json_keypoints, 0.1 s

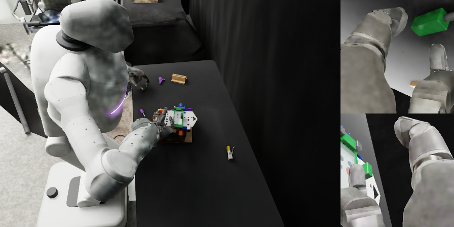R 336 -27 200, 19 98 -1, -29 7 95, 48, tips -51 -67 200, -48 -125 200, -24 -78 97, -5 -82 91, 16 -87 80. L 235 386 22, 32 -23 -92, 60 80 0, 35, tips -47 73 197, -45 115 197, -25 77 99, -5 79 94, 14 83 85. Camera 259 -829 1058, 8 68 -73, 99 -12 0
{"right": {"points": [313.5, -144.9, 200.8, 346.4, -29.3, 167.2, 326.4, -24.9, 232.3], "thumb": [-51.2, -67.2, 199.6], "index": [-48.4, -125.4, 200.5], "middle": [-24.3, -77.8, 96.6], "ring": [-4.5, -81.7, 91.4], "little": [16.2, -87.3, 80.5]}, "left": {"points": [196.9, 413.8, 132.4, 251.1, 408.1, 22.0, 218.5, 364.3, 21.8], "thumb": [-47.1, 72.8, 197.5], "index": [-45.2, 115.5, 197.2], "middle": [-25.3, 76.8, 99.3], "ring": [-5.3, 79.2, 94.0], "little": [13.7, 82.8, 84.6]}}

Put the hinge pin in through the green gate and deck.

{"right": {"points": [313.5, -145.0, 200.6, 346.5, -29.5, 166.4, 326.2, -25.0, 232.6], "thumb": [-51.2, -67.4, 199.6], "index": [-48.3, -125.0, 200.4], "little": [16.2, -87.4, 80.4]}, "left": {"points": [198.1, 413.2, 129.2, 253.1, 408.9, 18.9, 219.3, 362.8, 18.6], "thumb": [-46.7, 73.6, 197.3], "index": [-45.1, 115.2, 197.1]}}
